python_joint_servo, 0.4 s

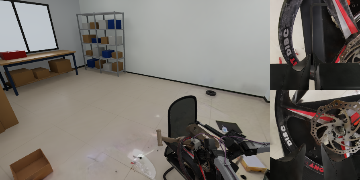R joints 52 89 73 -30 -11 -34, 248 24 201, 27 65 -71, 96 -11 27, 29. L joints -32 83 79 -49 -24 -25, 328 172 238, 67 6 -74, 4 -100 -5, 4. Camera -65 853 1127, 81 -40 -43, -44 -90 0
right.servo_j([0.905, 1.555, 1.279, -0.529, -0.189, -0.588])
right.gripper.move(0.029)
left.servo_j([-0.552, 1.457, 1.377, -0.863, -0.416, -0.440])
left.gripper.move(0.004)

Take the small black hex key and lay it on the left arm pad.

right.servo_j([1.069, 1.696, 1.149, -0.344, 0.249, -0.732])
left.servo_j([-0.525, 1.455, 1.373, -0.860, -0.406, -0.555])
left.gripper.move(0.000)
